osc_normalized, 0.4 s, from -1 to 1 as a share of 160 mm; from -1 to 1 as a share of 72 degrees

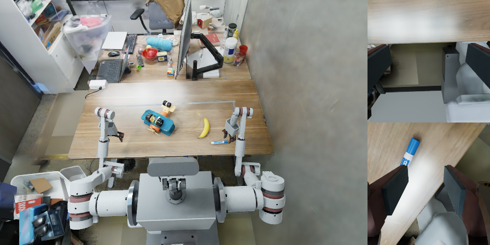R 487 -335 110, -1 1 -100, -85 -52 0, 41. L 466 409 179, -1 1 -100, -3 -100 -1, 78. Camera -198 -35 1366, 55 0 -83, -3 -100 -2

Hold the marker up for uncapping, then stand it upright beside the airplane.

[0.176, 0.141, -0.197, 0.084, 0.030, -0.323, -0.06, 0.000, 0.000, 0.000, 0.000, 0.000, 0.000, -0.99]
